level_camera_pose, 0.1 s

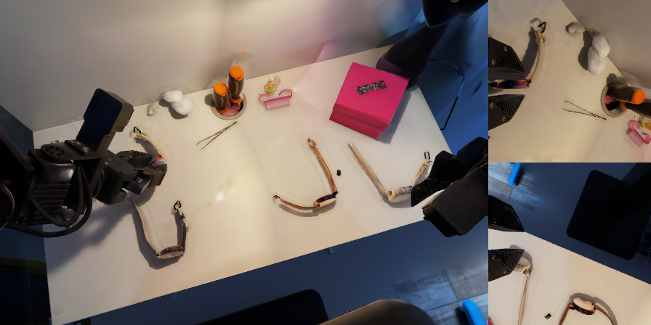R 295 609 144, -8 99 -6, -61 0 79, 22. L -166 666 232, 33 86 39, 82 -5 -57, 27. Camera 698, 0 94 34, 100 0 0
R574652286492599494439500579022 L459667308533586539582495443027

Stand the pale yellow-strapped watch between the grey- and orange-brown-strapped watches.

L458668307532586539583494444000
